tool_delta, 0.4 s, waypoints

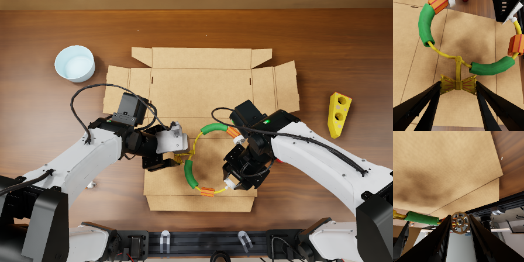R 93 709 89, -33 88 -34, 72 0 -69, 32. L -59 723 167, 60 80 0, 9 -7 -99, 61. Camera 788, 0 95 30, 100 0 0

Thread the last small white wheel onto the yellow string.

R493501506498500500493 L500500500500500500489
